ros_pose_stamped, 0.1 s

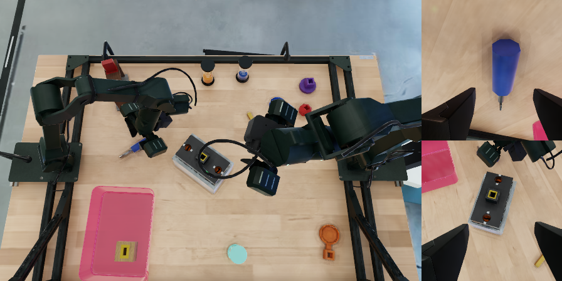R -44 -90 314, 19 56 -81, 95 -32 0, 54. L 61 225 42, -28 40 -87, -83 -55 1, 48. Camera -226 -8 932, 31 0 -95, 0 -100 -1
right_pose: {position: {x: -0.0442, y: -0.0900, z: 0.3143}, orientation: {x: -0.774, y: -0.553, z: -0.251, w: 0.180}}
right_gripper: {position: 0.0541}
left_pose: {position: {x: 0.0606, y: 0.2253, z: 0.0420}, orientation: {x: -0.851, y: 0.459, z: 0.227, w: 0.114}}
left_gripper: {position: 0.0483}

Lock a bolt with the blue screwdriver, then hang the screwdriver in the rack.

right_pose: {position: {x: -0.0442, y: -0.0900, z: 0.3142}, orientation: {x: -0.774, y: -0.552, z: -0.251, w: 0.179}}
right_gripper: {position: 0.0546}
left_pose: {position: {x: 0.0570, y: 0.2305, z: 0.0309}, orientation: {x: -0.851, y: 0.460, z: 0.227, w: 0.115}}
left_gripper: {position: 0.0479}
